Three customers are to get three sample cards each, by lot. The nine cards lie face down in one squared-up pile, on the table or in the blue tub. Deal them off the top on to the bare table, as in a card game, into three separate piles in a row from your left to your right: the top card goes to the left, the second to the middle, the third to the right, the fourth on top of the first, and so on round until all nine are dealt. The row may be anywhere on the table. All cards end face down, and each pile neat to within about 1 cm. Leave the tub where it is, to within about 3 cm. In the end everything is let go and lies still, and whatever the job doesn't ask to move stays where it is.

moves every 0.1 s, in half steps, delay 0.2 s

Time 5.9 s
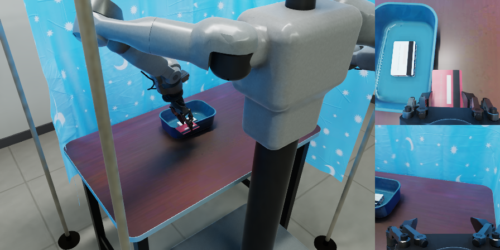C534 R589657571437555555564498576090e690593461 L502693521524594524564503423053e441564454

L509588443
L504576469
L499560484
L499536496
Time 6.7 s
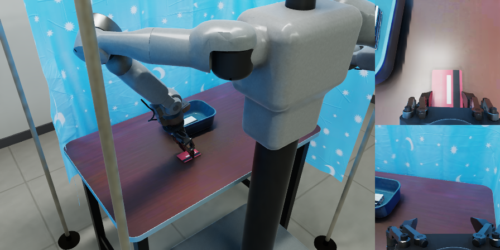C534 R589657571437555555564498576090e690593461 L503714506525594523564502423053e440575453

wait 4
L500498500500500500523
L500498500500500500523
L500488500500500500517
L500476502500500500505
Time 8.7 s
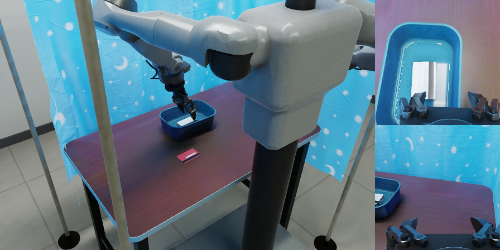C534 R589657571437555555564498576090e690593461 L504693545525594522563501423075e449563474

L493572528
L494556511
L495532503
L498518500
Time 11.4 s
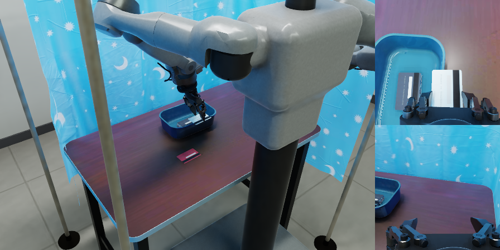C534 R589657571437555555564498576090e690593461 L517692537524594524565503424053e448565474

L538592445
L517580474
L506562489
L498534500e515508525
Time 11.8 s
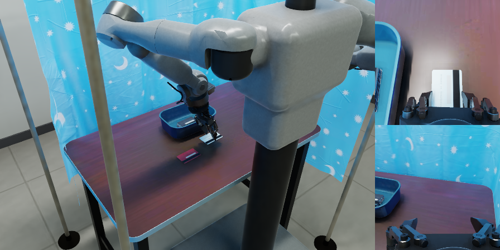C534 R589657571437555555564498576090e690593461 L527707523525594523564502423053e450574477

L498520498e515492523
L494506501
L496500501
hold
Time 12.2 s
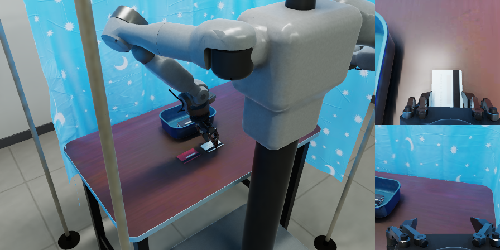C534 R589657571437555555564498576090e690593461 L527714522526594522564501423053e452577481

hold
hold
hold
hold
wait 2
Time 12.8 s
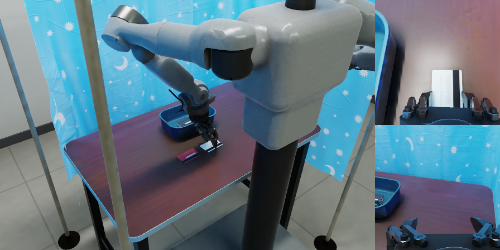C534 R589657571437555555564498576090e690593461 L527714523525594523564502423053e452577481

L500500500500500500524
L500500500500500500524
L500486500500500500517
L500474502e503470504
L495442507e497444496
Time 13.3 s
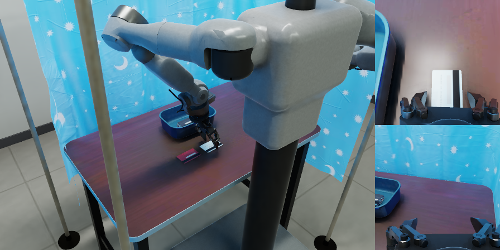C534 R589657571437555555564498576090e690593461 L527714523525594523564501423074e452576481

L492418510
L475410536
L460412561
L435448593
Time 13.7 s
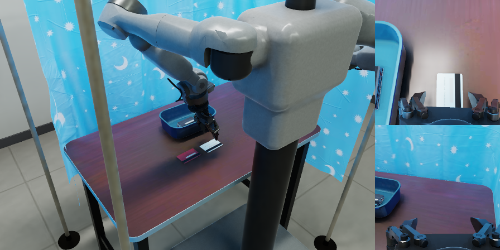C534 R589657571437555555564498576090e690593461 L525701524525594522564501423075e452566480

L421482610
L415504613
L414508616
L433544589
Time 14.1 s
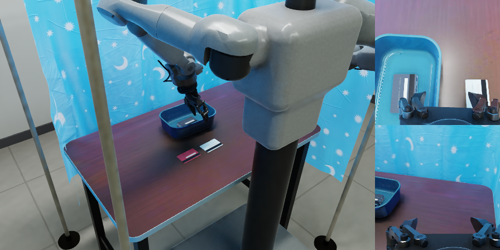C534 R589657571437555555564498576090e690593461 L514692541526594522563500422075e453559480

L446576566
L471580526e506578517
L482564514e498568500
L497536505
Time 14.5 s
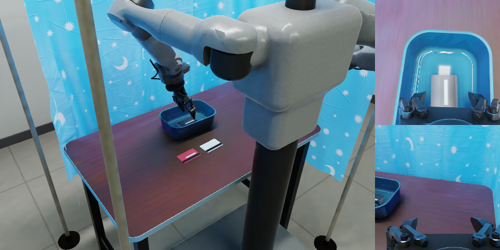C534 R589657571437555555564498576090e690593461 L502702557525594523563502423075e457566487

L498520502
L500508502
L502504500
hold
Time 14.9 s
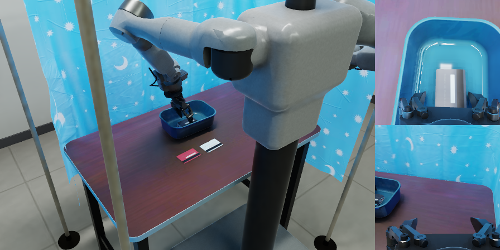C534 R589657571437555555564498576090e690593461 L501709558525594523564502423075e457574488

hold
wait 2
L502502500500500500470
L500500500500500500470
L500500500500500500480
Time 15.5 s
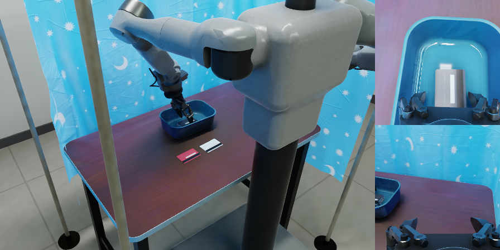C534 R589657571437555555564498576090e690593461 L501709558525594523564502423071e457574488

L500500502500500500494
L500500502500500500493
L500500500500500500493
L500500498500500500504
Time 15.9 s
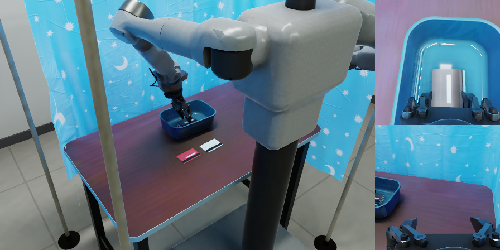C534 R589657571437555555564498576090e690593461 L501709558525594523564502423053e457574488

hold
L500488500500500500490
L502476500500500500504
L513446495
L525426491
L560426482e485460479
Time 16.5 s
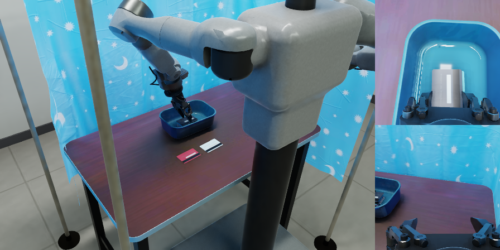C534 R589657571437555555564498576090e690593461 L502706558525594523564502423053e457572487

L585436468e490470484
L613462454
L615480454
L618498449
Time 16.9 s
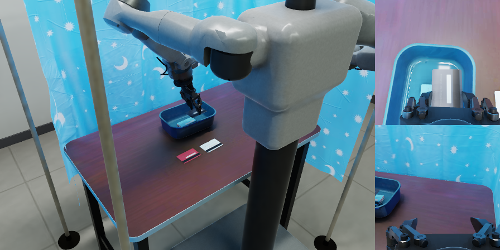C534 R589657571437555555564498576090e690593461 L514693554524594523565502424053e455565484

L618506449e528510537
L611530453e538522547
L597552456
L568578464
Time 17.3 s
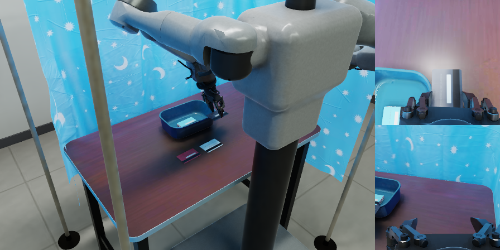C534 R589657571437555555564498576090e690593461 L536693546525594524565502424053e459568489

L548590474
L516580490
L503560495
L496534501500500500490
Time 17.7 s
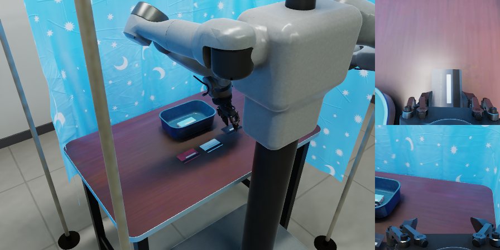C534 R589657571437555555564498576090e690593461 L551709539526594522564501423053e465580496

L498520500500500500504
L498508502
L498504500
hold
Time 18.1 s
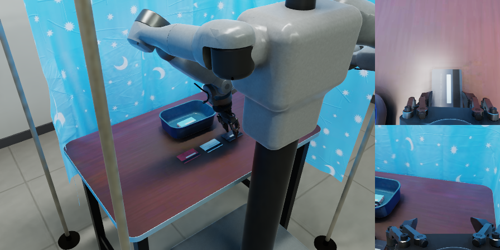C534 R589657571437555555564498576090e690593461 L550714539526594523564501423053e467584497

hold
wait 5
L500500500500500500524
L500500500500500500524
L500488500500500500517
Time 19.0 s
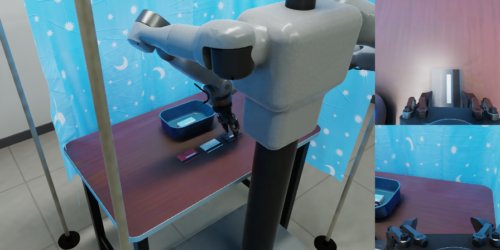C534 R589657571437555555564498576090e690593461 L550714539526594523564501423058e467584497

L498476500
L493444504
L487420505
L465408517
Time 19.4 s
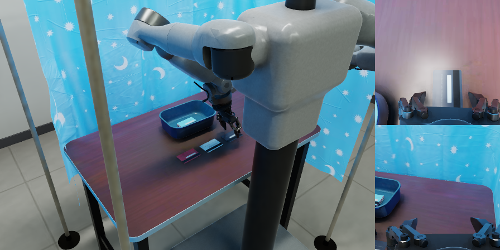C534 R589657571437555555564498576090e690593461 L549711539525594523564501423076e466581496

L441408522
L412434537
L398460541e484432473
L385486546e490452480
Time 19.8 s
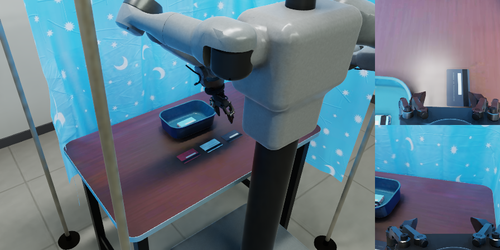C534 R589657571437555555564498576090e690593461 L540694543526594522563501423076e460568491

L378496550
L381516547
L385530546
L409558535
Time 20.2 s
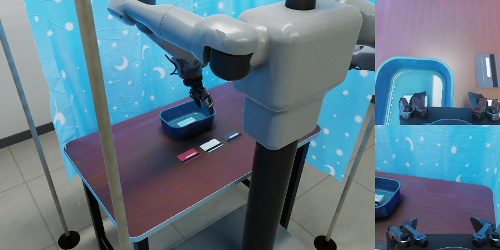C534 R589657571437555555564498576090e690593461 L516692553526594522563501422076e458561487

L432580524
L465576509e496572503
L483558506e495564497
L499532504
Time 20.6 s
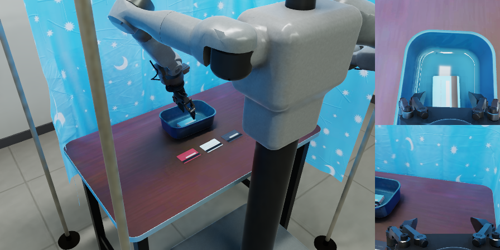C534 R589657571437555555564498576090e690593461 L502703558526594523563502422076e457567488

L500516502
L505504503
L504502501
L504500501
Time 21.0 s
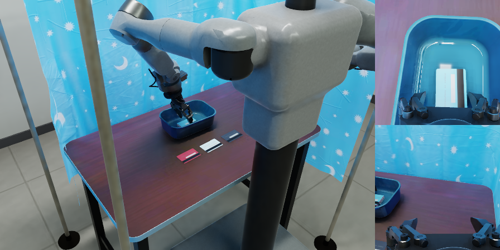C534 R589657571437555555564498576090e690593461 L501709558525594523564501423076e457575487

hold
hold
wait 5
L500500500500500500470
L500500500500500500470
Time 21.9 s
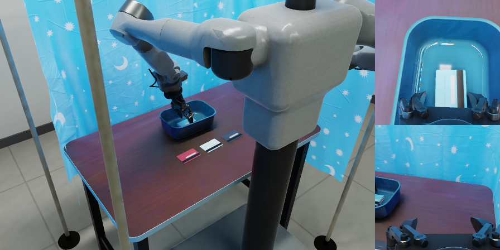C534 R589657571437555555564498576090e690593461 L501709559526594523564501423076e457575488

L500500500500500500479
L500500500500500500494
L500500500500500500494
L500500500500500500494
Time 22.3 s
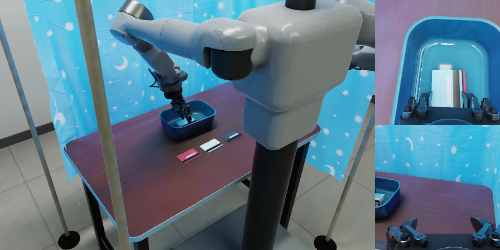C534 R589657571437555555564498576090e690593461 L501709559526594523564501423053e457575487

L500488500500500500504
L500476498
L500444492
L501422484
L504420448e463444440
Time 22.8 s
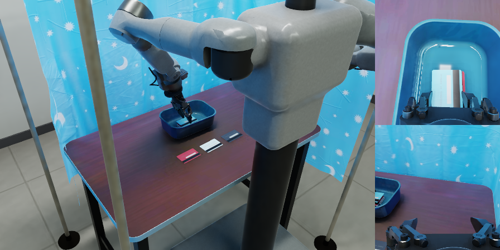C534 R589657571437555555564498576090e690593461 L501706558525594523564501423053e456572486

L507434415e455448421
L512466387
L514488379
L512504369
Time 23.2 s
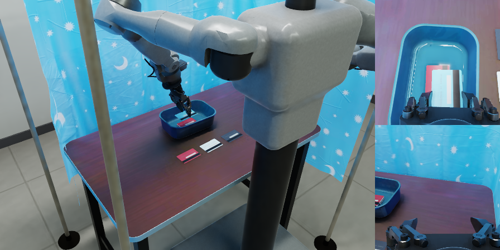C534 R589657571437555555564498576090e690593461 L501692547525594524564502423053e449563474

L514504370
L514522379
L513542385
L510568412
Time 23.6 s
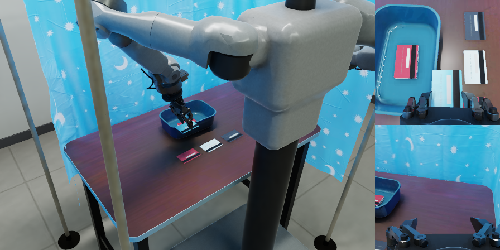C534 R589657571437555555564498576090e690593461 L502693523525594524564502423053e443560459

L509586437
L503576467
L498560482
L497534496
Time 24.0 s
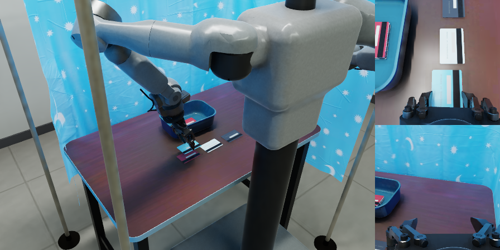C534 R589657571437555555564498576090e690593461 L504707507526594523563501423053e441567454

L496520499
L496508501
hold
hold
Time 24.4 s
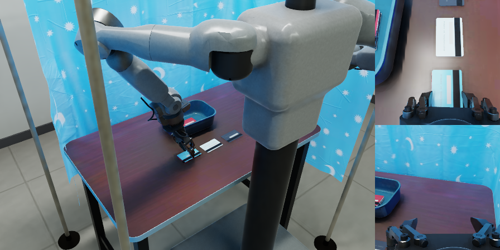C534 R589657571437555555564498576090e690593461 L504713506526594522564501423053e441572456

hold
L498500500500500500524
L500500500500500500524
L500488500500500500517
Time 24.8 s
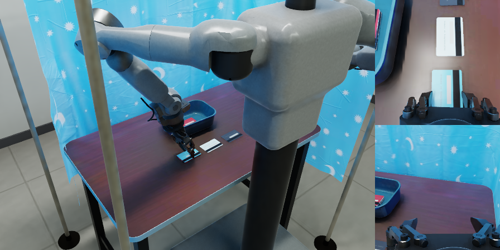C534 R589657571437555555564498576090e690593461 L504713506526594523564501423058e441572456

L500474500500500500505
L500444508
L501420514
L499408547
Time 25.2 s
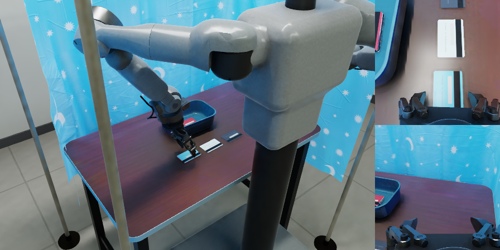C534 R589657571437555555564498576090e690593461 L503708506525594522564501423076e441568455

L501408573
L497434605
L492460620
L489484627
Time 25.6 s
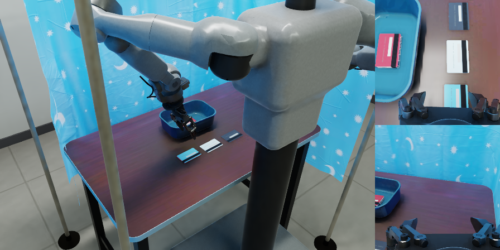C534 R589657571437555555564498576090e690593461 L504692519526594522563500423076e443560457

L489498627
L489522623
L488536621
L490562592
